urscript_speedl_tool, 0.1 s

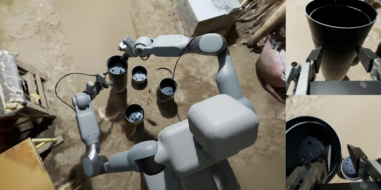R -135 1089 590, -47 85 23, 51 5 86, 34. L -210 1122 470, 44 50 75, 86 0 -51, 61. Camera 1502, 0 96 28, 100 0 0

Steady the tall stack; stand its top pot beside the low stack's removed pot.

speedl(in_tool([0.000, 0.000, 0.000, 0.00, 0.00, 0.00]), a=5) # right
rq_move(255) # right
speedl(in_tool([0.002, -0.005, -0.004, 0.00, 0.00, 0.00]), a=5) # left
rq_move(103) # left
